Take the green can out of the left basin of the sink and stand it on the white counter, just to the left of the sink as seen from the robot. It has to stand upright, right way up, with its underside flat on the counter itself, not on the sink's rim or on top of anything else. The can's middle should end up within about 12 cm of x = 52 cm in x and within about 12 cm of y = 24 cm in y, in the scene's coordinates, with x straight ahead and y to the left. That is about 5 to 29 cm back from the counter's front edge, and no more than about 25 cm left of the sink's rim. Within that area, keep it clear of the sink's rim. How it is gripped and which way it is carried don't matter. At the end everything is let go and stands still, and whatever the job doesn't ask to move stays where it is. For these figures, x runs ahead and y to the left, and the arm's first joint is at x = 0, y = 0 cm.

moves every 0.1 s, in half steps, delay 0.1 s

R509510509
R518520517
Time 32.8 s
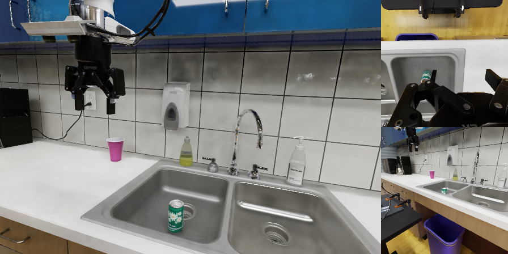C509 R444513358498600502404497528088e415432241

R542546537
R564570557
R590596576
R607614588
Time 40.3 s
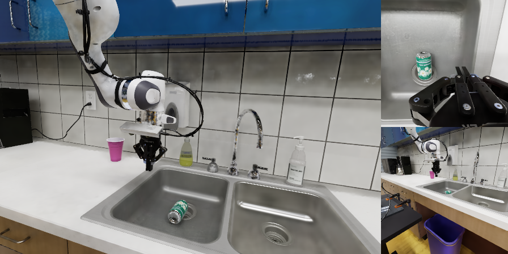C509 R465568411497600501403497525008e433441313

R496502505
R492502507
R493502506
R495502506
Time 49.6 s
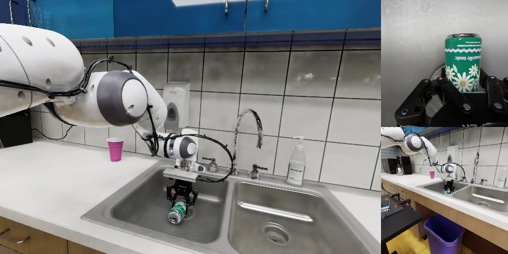C509 R496619422492596473404500529058e453502343

R500500500
hold
R502490501
R503482504
R503462504
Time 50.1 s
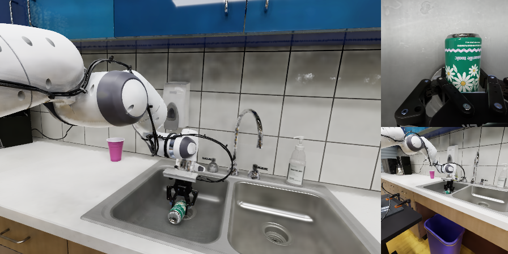C509 R495619422492596472404500529058e453502343

R503440504
R503410504
R500388500
R496370494
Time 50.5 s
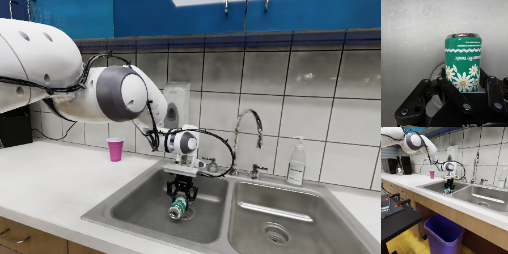C509 R496613423492596473404500529058e452498343

R493362488
R485360484499496502490
R483362481
R470366479504488511490
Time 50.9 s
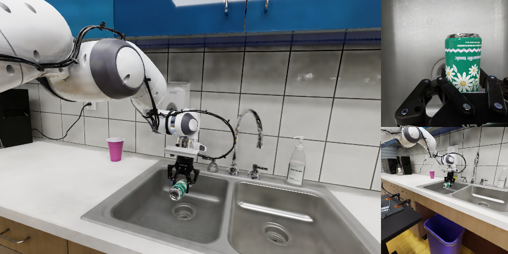C509 R495597425491596473404499529058e451489341

R461372479509480519490
R440380478513470533490
R423388479519462544490
R408402479528456553490
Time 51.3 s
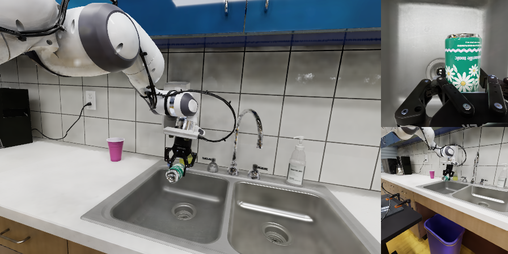C509 R489576424485596475403490521058e450475337

R398414481536450559490
R386430479546446562490
R378440478552444564490
R373454478562444565490
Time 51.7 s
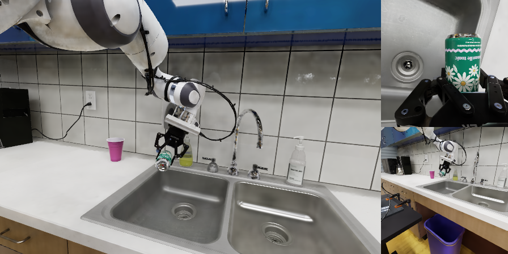C509 R476565424465592483407464499058e452466331

R374466481570444562490
R375478483580448560490
R375486483586454556490
R375494483591460552490
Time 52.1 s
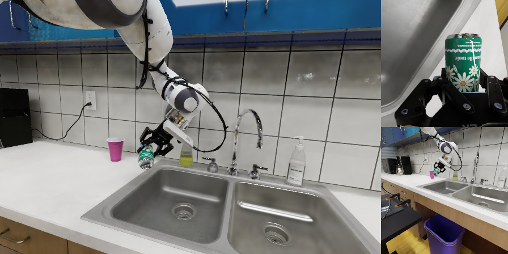C509 R454558423434575497434440455058e457460323

R377498484593466546490
R383506485593474542490
R388510485591480536490
R401518489587488530490
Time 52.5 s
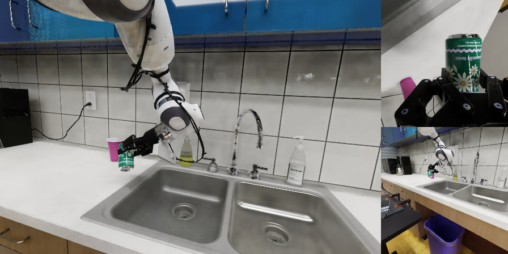C509 R434558421415551510462452421058e461458319

R412526494582492528490
R430532498573498523490
R444536502566502520490
R463538507553504514490
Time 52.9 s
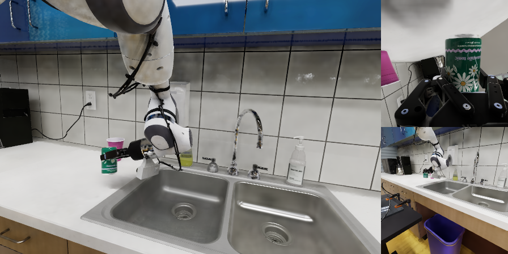C509 R419561419407530520473480406058e466461317

R476538509542506509490
R490530511529506505490
R499524513520506500490
R505512513513506500490
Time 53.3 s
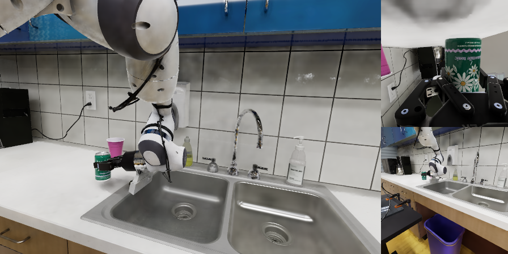C509 R414567418405520524474494404058e470467319

R507506514510506498490
R508500517508506497490
R508500517508506497490
R508500515508506497490
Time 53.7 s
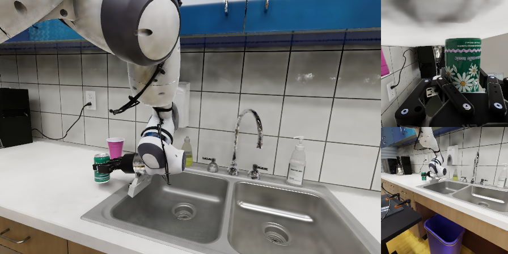C509 R414568418405519524474496403058e471468319

R510502516508506497490
R508502511506504496490
R506502507
R503502504
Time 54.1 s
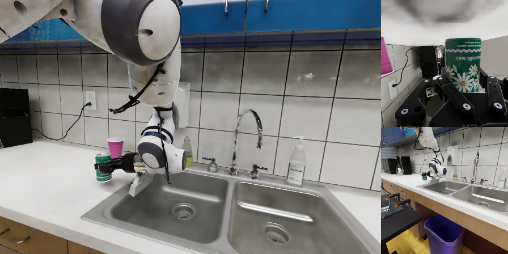C509 R415568419406520527472499404058e471468319

hold
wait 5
R500508500
R500518500
R500530500
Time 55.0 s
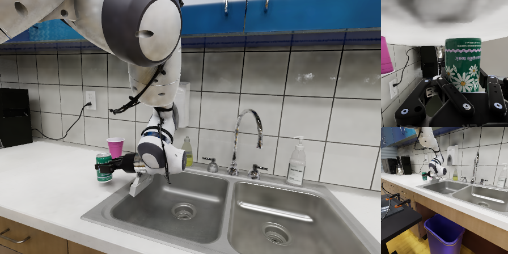C509 R415568420406520527472500404058e471469319

R500540500
R500538500
R500532500
R503524499
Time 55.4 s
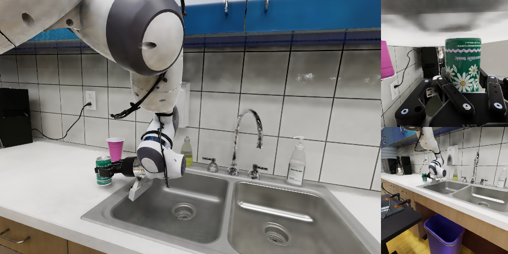C509 R415572420406519528471499404058e473471320

R503516499e505512503
R504512497e504508502
R502508496
R501506494
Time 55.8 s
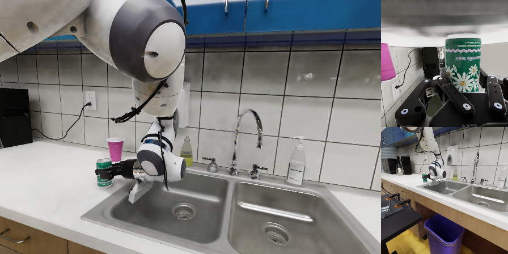C509 R415574420406519529470499405058e473473320

R501506494
R501506494
R501506494
R502506496
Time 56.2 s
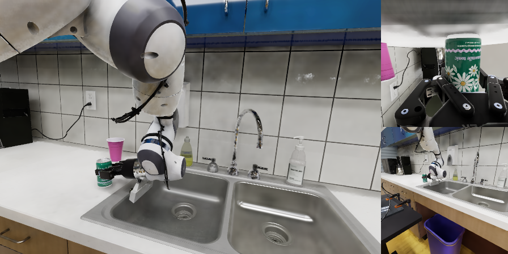C509 R415574420406520528472501404058e473473320

R502506496
R502506496
R502506496
R502506496
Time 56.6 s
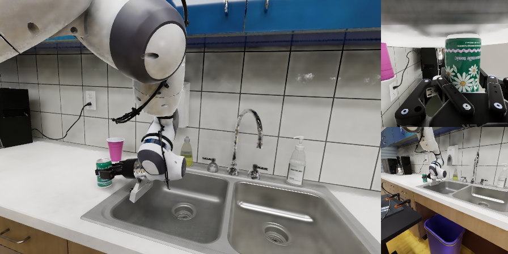C509 R415574420406520528472500404058e474473320

R501506498
R499506497500500500530
R499506497500500500530
R499506497500500500530
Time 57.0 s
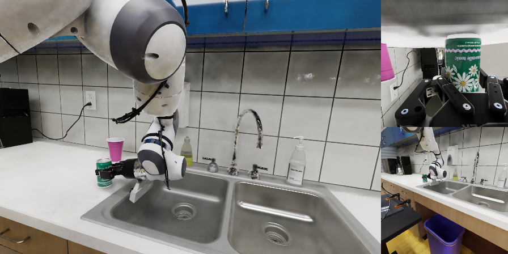C509 R415574420406520527472500404062e474473320

R500502500500502500522
R501496503500502500513
R503492504
R500492504
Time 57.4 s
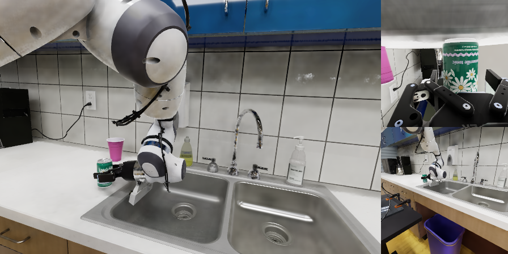C509 R415575419406520527472499404088e474474320

R500492504
R501492503
R499492502
R499494502
R497494501
R496496498
R507496494
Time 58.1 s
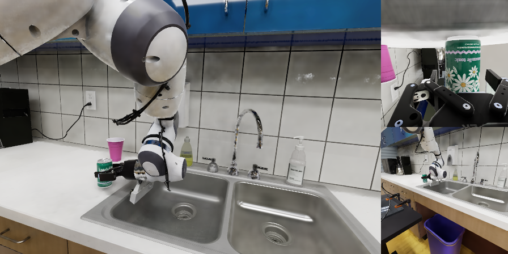C509 R415575420406520528471499404088e474474320

R518496491
R547490480
R575486471
R602478462
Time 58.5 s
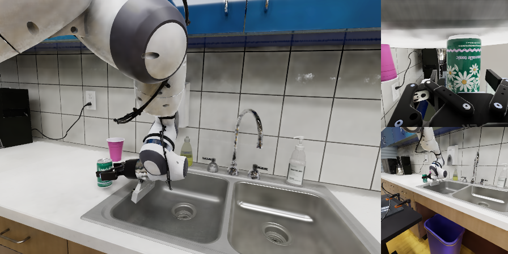C509 R418574420406520529471500404088e474473319

R619476454
R601480459
R578484466
R540494477497494501500
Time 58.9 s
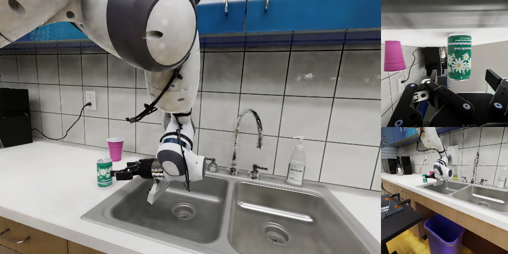C509 R434570415407520531469501405088e477471314

R514500484497492501500
R499504488497492501500
R498504490497492501500
R498504490497494501500
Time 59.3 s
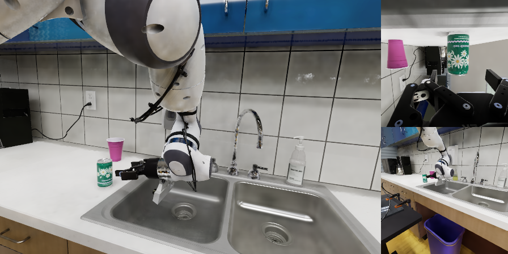C509 R437569414407520531469501405088e478470313

R501504489497494501500
R502504492
R502504496
R503504499
